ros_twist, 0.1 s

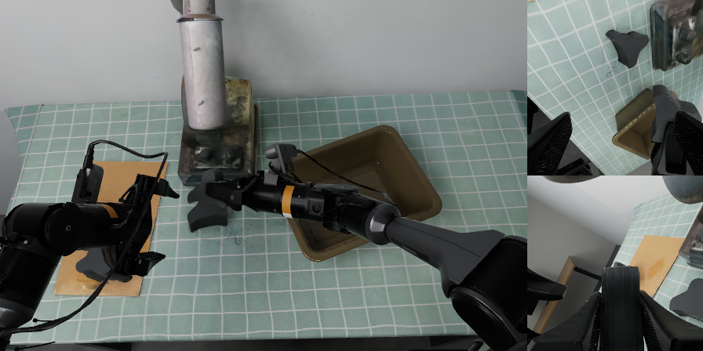R 300 97 205, 28 92 -27, 46 -37 -80, 32. L 225 182 230, 30 -32 -90, 89 -24 39, 93. Camera -7 6 853, 45 2 -89, -2 -100 -3

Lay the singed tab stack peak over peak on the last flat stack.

right_twist: {linear: {x: -0.066, y: 0.002, z: -0.039}, angular: {x: 0.25, y: 0.36, z: -0.14}}
right_gripper: {position: 0.028}
left_twist: {linear: {x: 0.012, y: -0.103, z: -0.003}, angular: {x: 0.00, y: 0.00, z: 0.00}}
left_gripper: {position: 0.094}
